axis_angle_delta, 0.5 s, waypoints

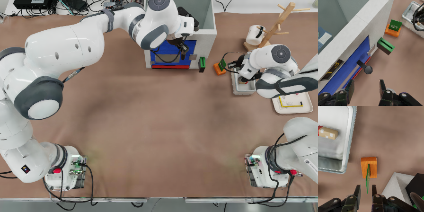R 494 -370 149, 45 15 -88, -29 96 1, 21. L 494 -72 293, 23 -29 -93, -79 -62 0, 45. Camera -89 21 1043, 35 1 -94, 0 -100 -1

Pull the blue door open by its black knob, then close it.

right position: 1.2 0.3 1.0; rotation: 0.46 -0.84 0.30 0.7; gripper: 2.1
left position: 0.0 0.0 0.0; gripper: 4.5
